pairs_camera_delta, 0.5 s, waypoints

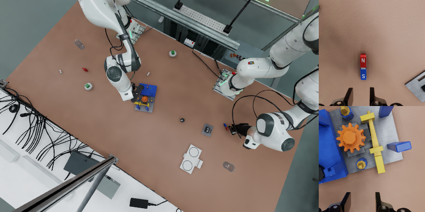R -210 -84 878, -1 18 98, -44 88 -17, 38. L 539 153 871, -10 -4 99, -91 41 -8, 27. Camera 971, -1 -19 -98

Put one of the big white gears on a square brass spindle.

R: position x=-213 y=-58 z=+15 rotation rx=-0.6 ry=+2.3 rz=+8.0 grip=+22
